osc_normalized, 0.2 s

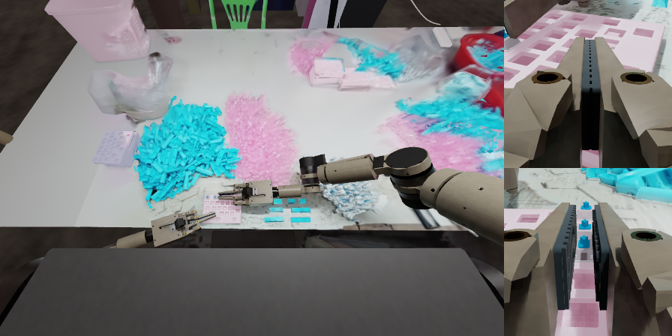R 337 111 31, -1 98 -18, 100 1 0, 8. L 269 147 24, 36 -91 -20, -93 -36 0, 0. Base. Head 0 66. Camera 172 1 640, 41 0 -91, 0 -100 -1

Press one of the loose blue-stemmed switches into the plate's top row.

[0.003, 0.004, -0.003, 0.000, 0.000, 0.000, 0.82, 0.000, 0.000, 0.000, 0.000, 0.000, 0.000, 1.00, 0.000, 0.000, 0.000, 0.000, 0.000]
